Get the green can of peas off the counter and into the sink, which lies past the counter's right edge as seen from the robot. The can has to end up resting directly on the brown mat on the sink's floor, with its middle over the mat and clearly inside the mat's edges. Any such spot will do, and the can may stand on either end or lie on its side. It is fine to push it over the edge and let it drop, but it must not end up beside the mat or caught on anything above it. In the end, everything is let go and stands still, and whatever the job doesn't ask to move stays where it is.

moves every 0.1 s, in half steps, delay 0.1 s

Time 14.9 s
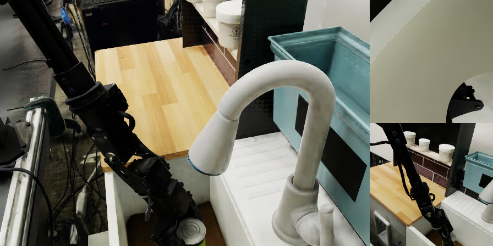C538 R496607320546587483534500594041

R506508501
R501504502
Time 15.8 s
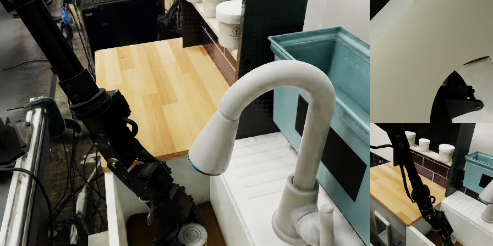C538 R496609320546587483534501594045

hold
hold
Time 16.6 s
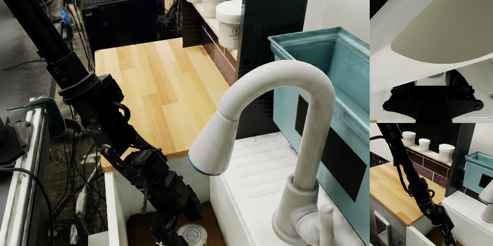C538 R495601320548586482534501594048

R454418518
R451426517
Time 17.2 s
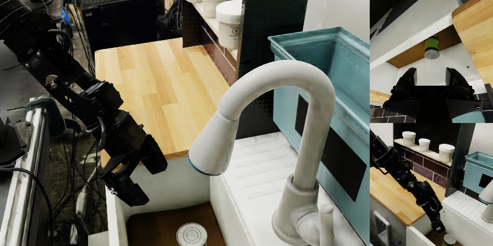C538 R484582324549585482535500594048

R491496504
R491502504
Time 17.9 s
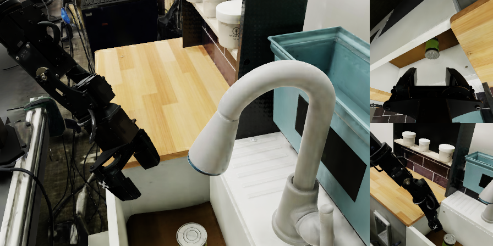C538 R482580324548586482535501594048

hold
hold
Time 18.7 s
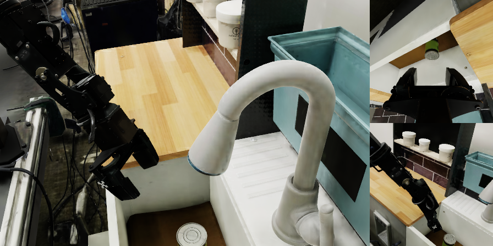C538 R482581325548586482535501594048

hold
hold
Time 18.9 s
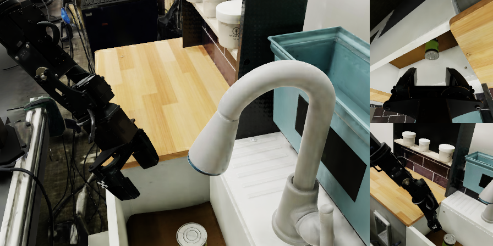C538 R482581325548586482535501594048

hold
hold
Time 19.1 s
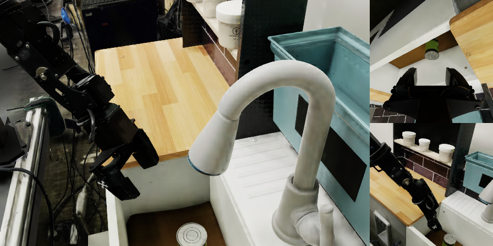C538 R482581325548586482535501594048

done
